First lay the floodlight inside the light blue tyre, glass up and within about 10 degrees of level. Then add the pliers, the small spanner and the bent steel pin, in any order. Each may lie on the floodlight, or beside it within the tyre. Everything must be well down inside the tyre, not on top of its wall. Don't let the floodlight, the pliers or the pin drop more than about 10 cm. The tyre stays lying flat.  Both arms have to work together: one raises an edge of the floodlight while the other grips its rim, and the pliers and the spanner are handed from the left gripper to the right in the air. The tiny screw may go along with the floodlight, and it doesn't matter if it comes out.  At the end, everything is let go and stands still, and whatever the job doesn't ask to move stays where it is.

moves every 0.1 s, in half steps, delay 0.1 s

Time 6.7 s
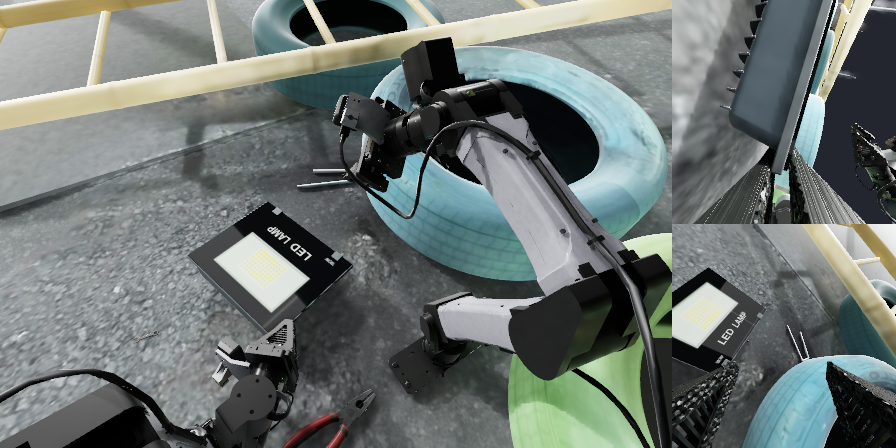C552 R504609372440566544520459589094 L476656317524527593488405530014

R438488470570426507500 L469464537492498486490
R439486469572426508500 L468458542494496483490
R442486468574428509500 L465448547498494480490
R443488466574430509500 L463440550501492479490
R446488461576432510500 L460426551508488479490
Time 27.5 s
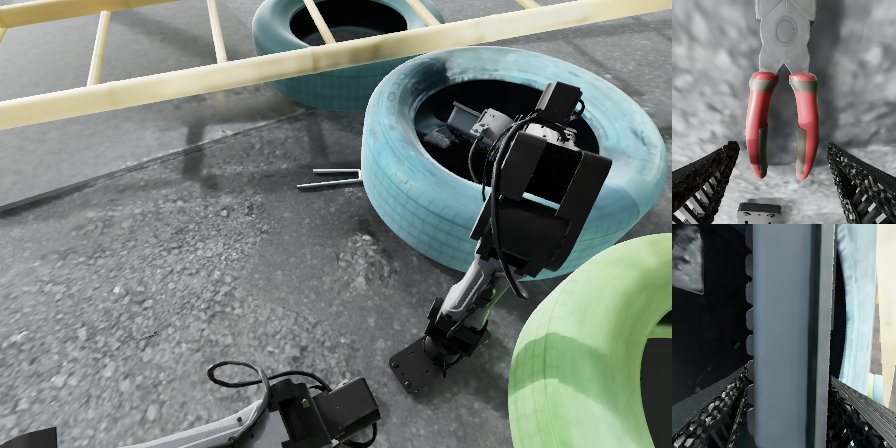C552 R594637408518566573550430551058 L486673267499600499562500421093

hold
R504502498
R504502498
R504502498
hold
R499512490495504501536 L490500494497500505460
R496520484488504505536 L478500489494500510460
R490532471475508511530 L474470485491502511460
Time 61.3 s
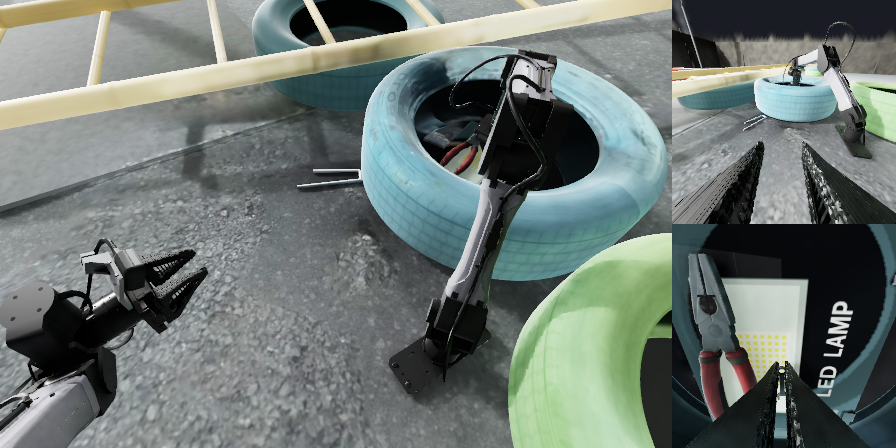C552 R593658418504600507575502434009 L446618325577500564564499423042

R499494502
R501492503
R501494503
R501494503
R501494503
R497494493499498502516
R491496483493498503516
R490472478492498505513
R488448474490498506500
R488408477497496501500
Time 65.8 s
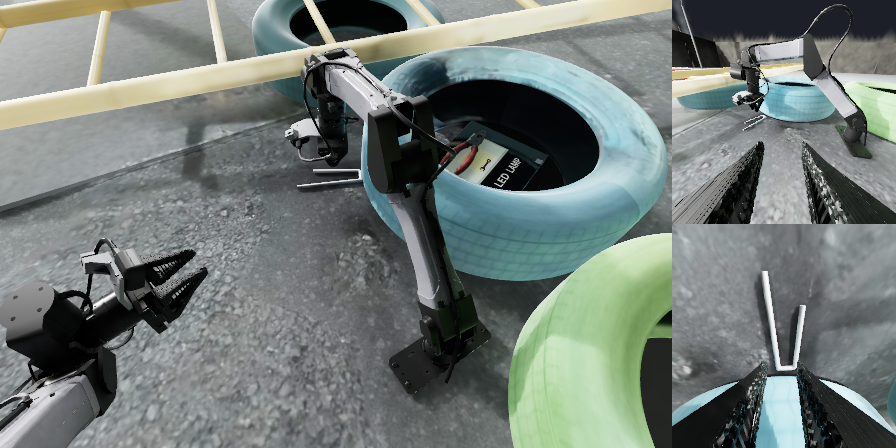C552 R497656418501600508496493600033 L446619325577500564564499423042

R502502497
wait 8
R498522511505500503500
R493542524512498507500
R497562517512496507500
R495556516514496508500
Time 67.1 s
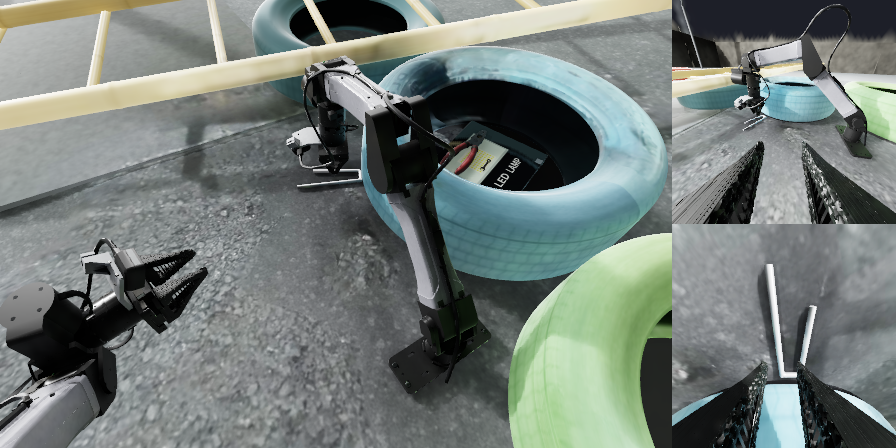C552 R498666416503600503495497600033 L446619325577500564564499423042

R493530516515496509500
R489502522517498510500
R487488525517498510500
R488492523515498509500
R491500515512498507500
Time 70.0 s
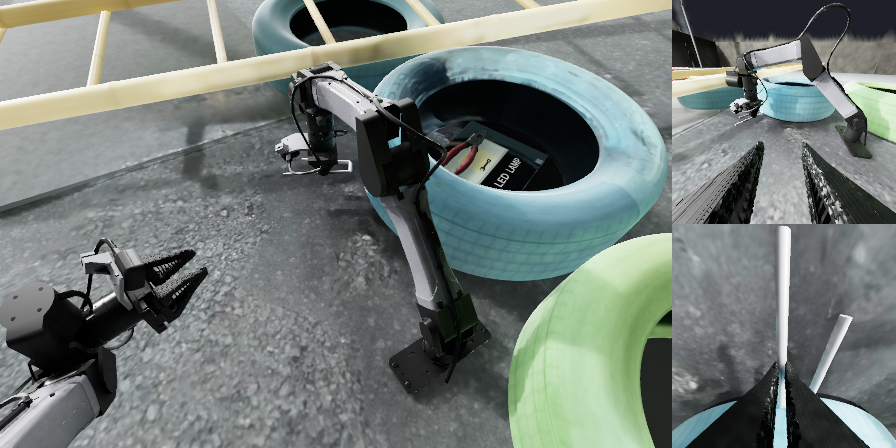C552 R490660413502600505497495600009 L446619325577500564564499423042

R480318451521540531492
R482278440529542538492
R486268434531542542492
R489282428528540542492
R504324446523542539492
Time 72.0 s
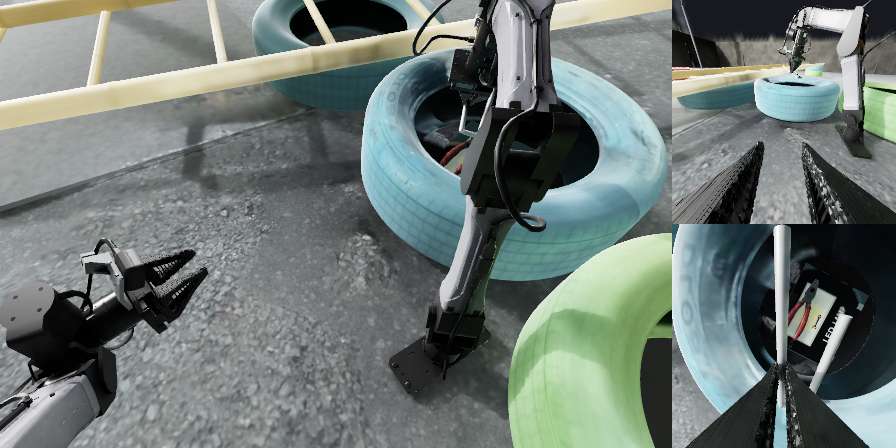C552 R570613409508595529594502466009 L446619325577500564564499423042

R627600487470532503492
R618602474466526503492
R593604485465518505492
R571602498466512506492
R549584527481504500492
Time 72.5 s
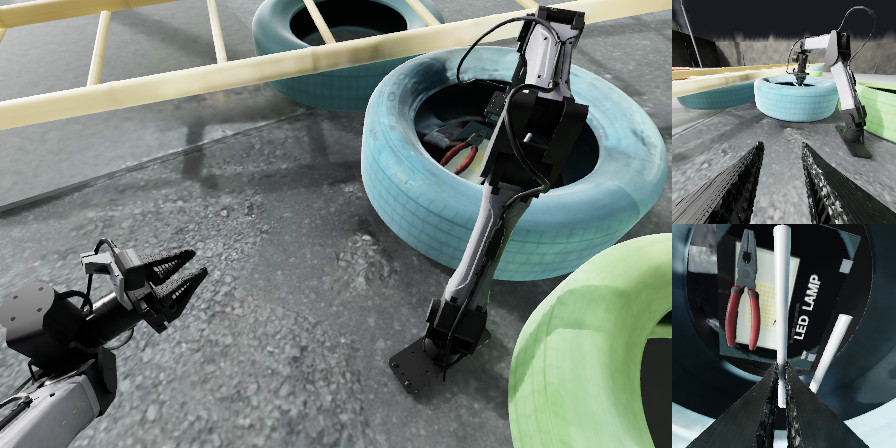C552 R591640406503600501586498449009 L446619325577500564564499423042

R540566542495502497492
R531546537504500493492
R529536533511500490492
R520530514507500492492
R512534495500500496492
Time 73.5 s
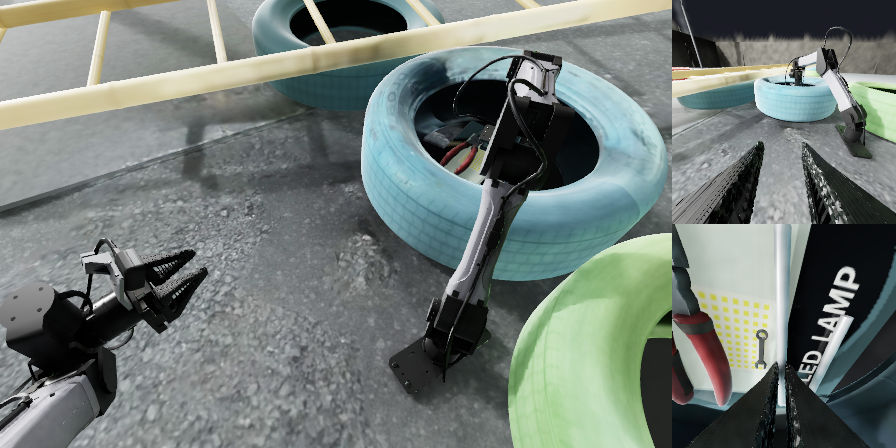C552 R593659409499600491586496449009 L446619325577500564564499423042

R516482507510500492492
R515482506507500492492
R513480505507500492492
R511480502506500494492
R510482503505500496492
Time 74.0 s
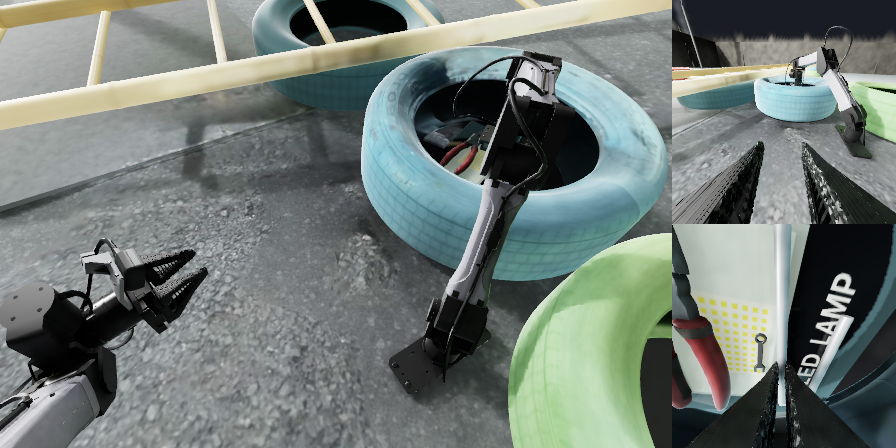C552 R594659410501600493586495449009 L446619325577500564564499423042

R506482501
R502486501
R499488502
R496488502
R497490501
R497492501
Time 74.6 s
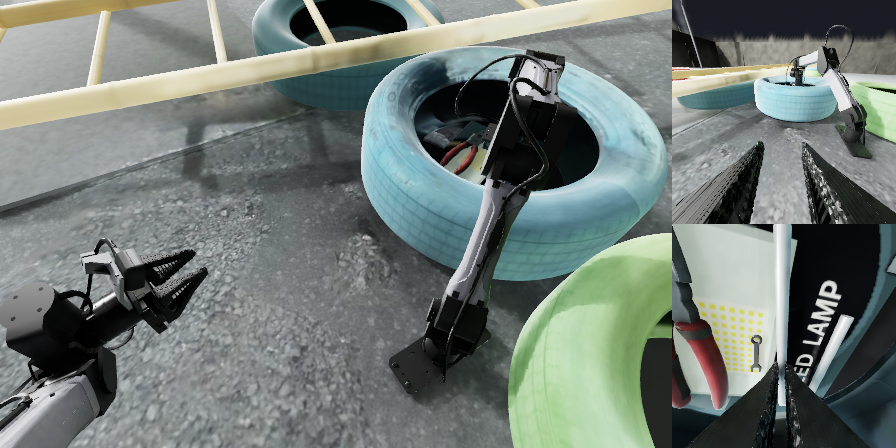C552 R595658410503600494586495449009 L446619325577500564564499423042

R496494500
R497498498
R495502497
R496504495
R495504497
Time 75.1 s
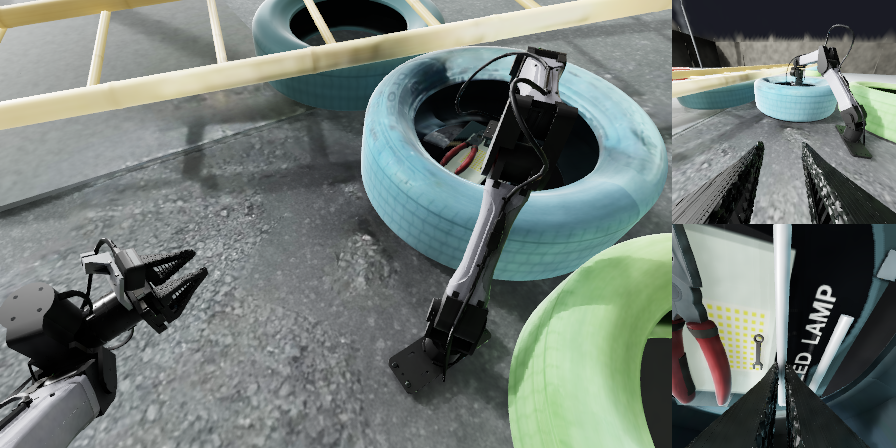C552 R595657410503600495586495449009 L446619325577500564564499423042

R497504498
R497504498
R498504499
R497504501
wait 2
R494502490496500502518
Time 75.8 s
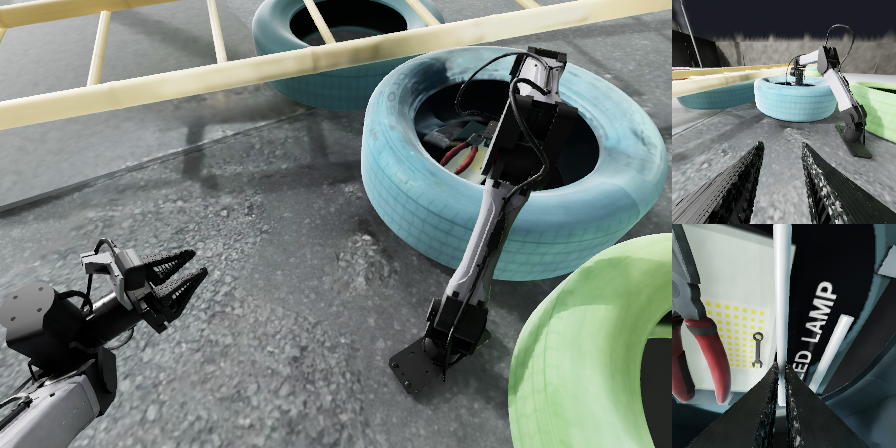C552 R595657410503600495586495449009 L446619325577500564564499423042

R491502480491500504518
R492478486493500503514
R497454493499500502500
R501414505520500491500
R501394505533500484500
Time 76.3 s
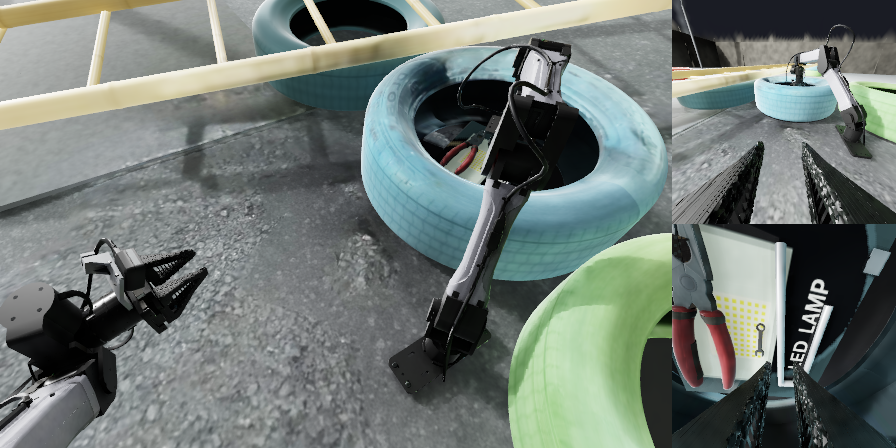C552 R595649410504600497586495449025 L446619325577500564564499423042

R495362492542500481540
R499336497552500475540
R501346503551500477521
R503368507546500478500
R507416516533500484500
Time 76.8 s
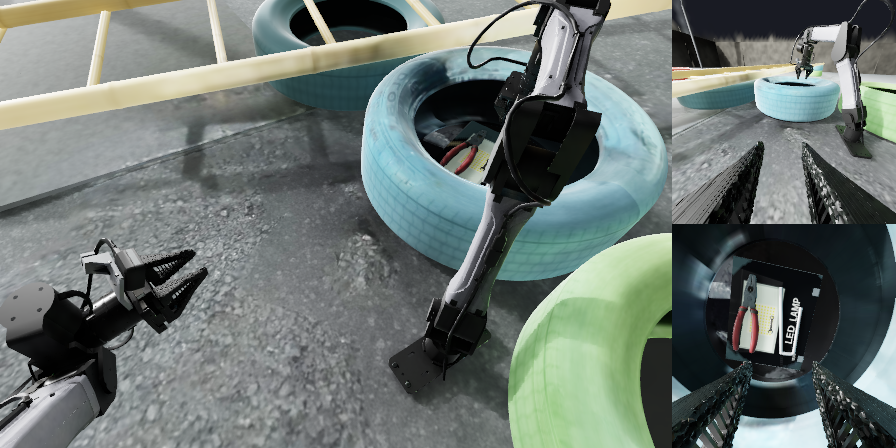C552 R592615404517595526585499448065 L446619325577500564564499423042

R512444526523500488500
R515472530517500491500
R514488527511500493500
R512504523507500497500
R512506523507500497500
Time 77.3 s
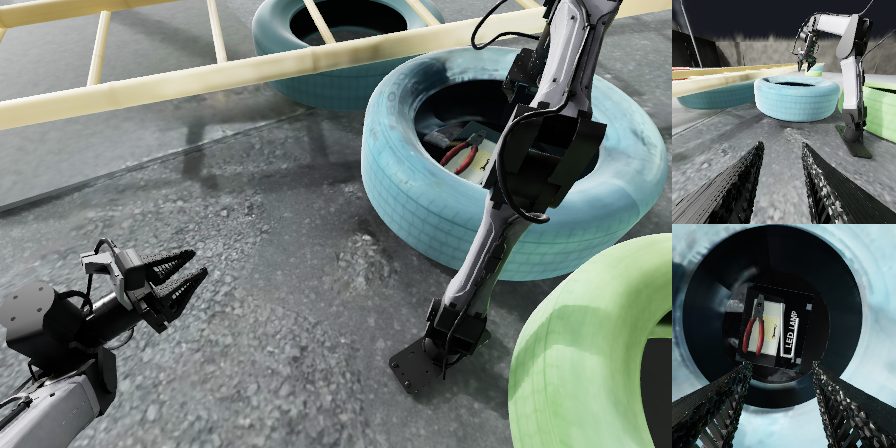C552 R592608405520592533585500448065 L446619325577500564564499423042

R512506523507500497500
R512506523507500497500
R510506522505500496500
R509508520
R506510513
R508512507
R505512503
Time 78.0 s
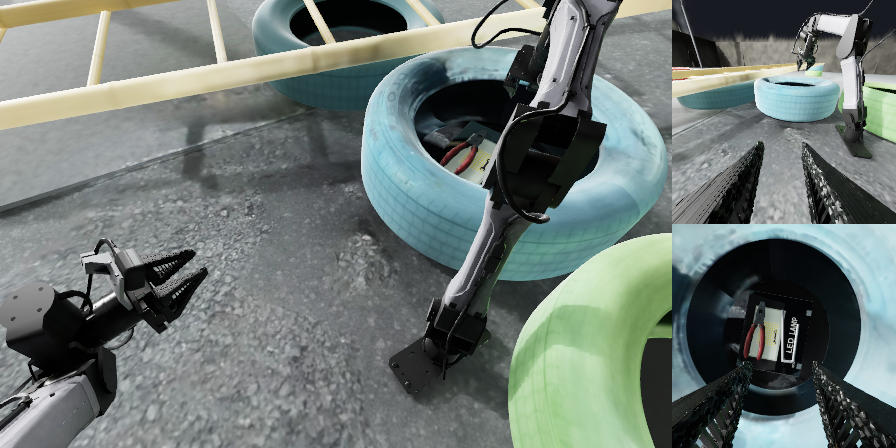C552 R593607407522590536585500448065 L446619325577500564564499423042

R503510502
R502508501
R502508501
R500508500
R499508502
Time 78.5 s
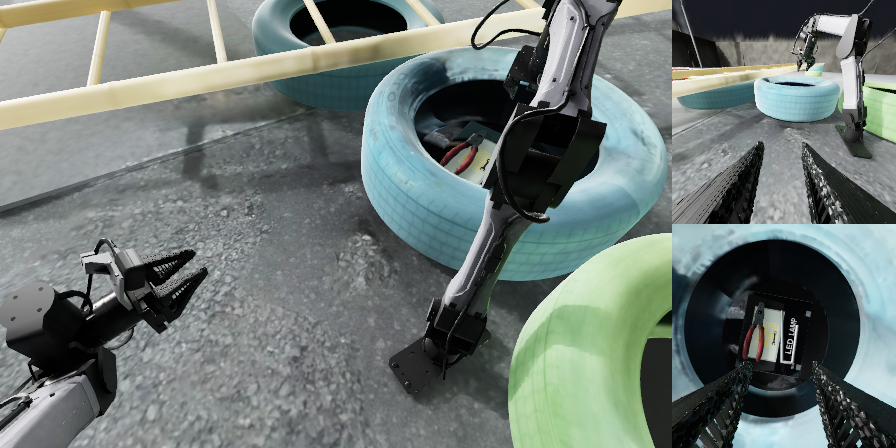C552 R594607407523590536585500448065 L446619325577500564564499423042

R500506500
hold
hold
hold
hold
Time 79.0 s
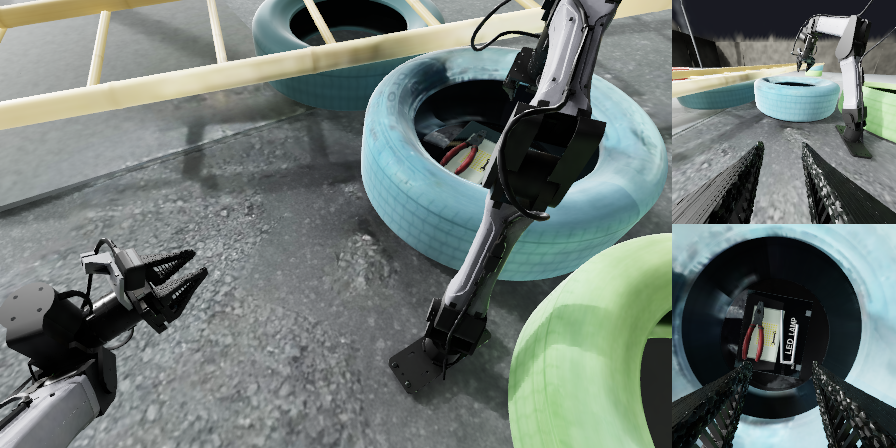C552 R594608408522591535585499448065 L446619325577500564564499423042

hold
hold
hold
hold
hold
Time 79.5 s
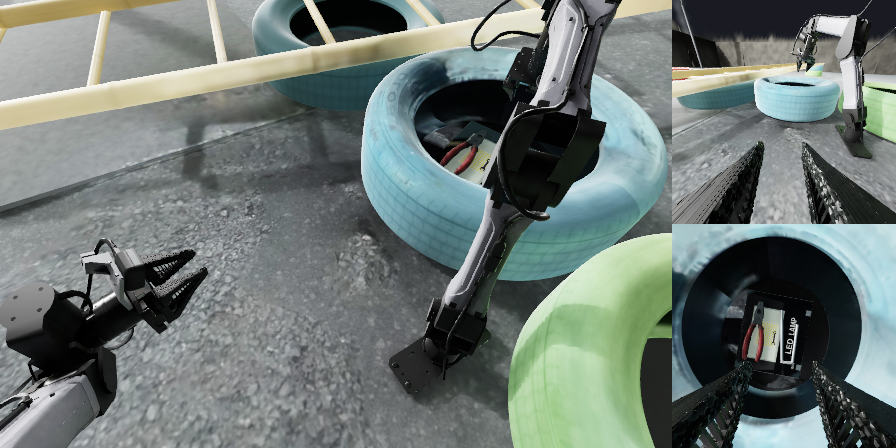C552 R594608408522591535585499448065 L446619325577500564564499423042

hold
hold
hold
hold
hold
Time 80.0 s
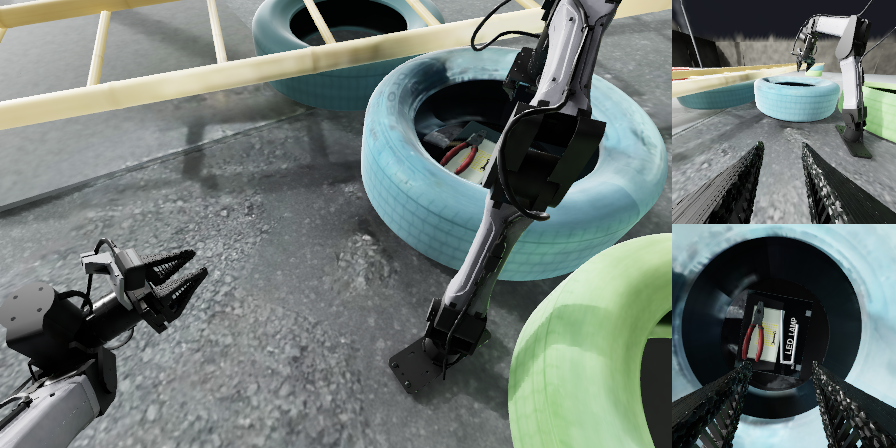C552 R594608408522591535585499448065 L446619325577500564564499423042

done
